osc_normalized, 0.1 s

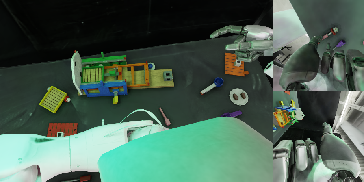R 478 -247 312, -6 99 -14, -83 3 56, 81, tips -59 -49 200, -58 -147 201, -25 -78 97, -5 -81 91, 14 -86 82. L 229 -47 48, -8 22 -97, 35 -91 -24, 30, tips -47 76 196, -47 114 196, -27 76 99, -5 78 94, 13 84 84. Camera 159 60 799, 41 -7 -91, -17 -98 0

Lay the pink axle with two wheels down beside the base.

[0.001, 0.001, 0.003, 0.000, 0.000, 0.000, -0.75, 0.000, 0.000, 0.000, 0.000, 0.000, 0.000, 0.000, 0.000, 0.000, 0.000, 0.000, 0.000, 0.000, 0.000, 0.000, 0.000, 0.004, -0.023, 0.000, 0.000, 0.000, 0.39, 0.000, 0.000, 0.000, 0.000, 0.000, 0.000, 0.000, 0.000, 0.000, 0.000, 0.000, 0.000, 0.000, 0.000, 0.000]
